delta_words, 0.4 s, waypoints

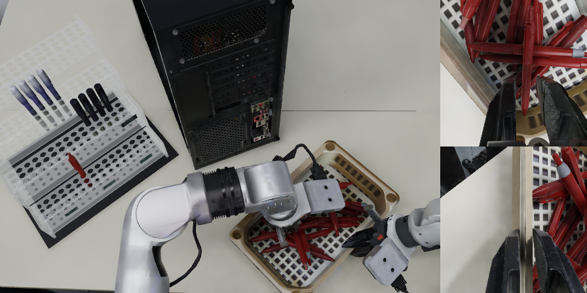R 173 793 195, -65 76 -3, -60 -48 64, 9. L 67 750 232, 19 98 5, 20 1 -98, 18. Camera 868, -6 89 45, 100 7 0

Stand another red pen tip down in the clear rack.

R right 0 close 9 L left 5 down 28 near 4 cw 1 close 1
